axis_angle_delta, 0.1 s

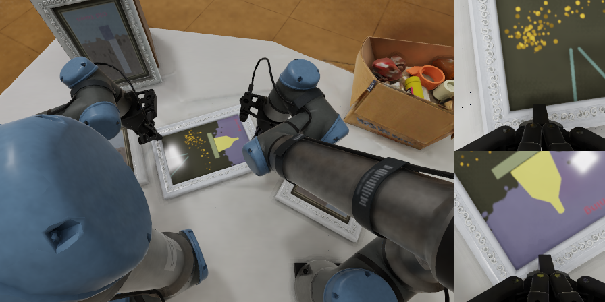R 429 -80 67, 0 23 -97, 97 -22 -5, 0. L 439 240 71, -1 -31 -95, -98 -18 7, 0. Camera 72 0 745, 43 2 -91, 1 -100 -1

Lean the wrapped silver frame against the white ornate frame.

right position: -5.5 1.1 -0.1; rotation: 0.03 -0.03 -1.00 20.1
left position: 5.6 -1.5 -0.3; rotation: 0.03 0.00 -1.00 21.2
